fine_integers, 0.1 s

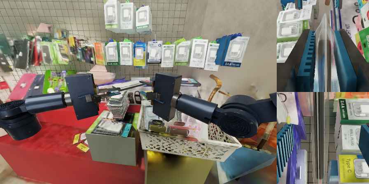R 537 -9 550, 75 66 1, 0 -1 100, 44. L 504 97 545, 46 -89 0, 1 0 -100, 12. Base. Camera 138 3 690, 93 1 -38, 2 -100 0
53688,-894,54996,7754,17107,17286,4366,50396,9733,54465,-4648,19582,-19527,1205,0,0,0

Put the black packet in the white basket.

56409,1772,54457,7797,17179,17235,4476,50407,9735,54489,-4648,19583,-19526,8,0,0,13
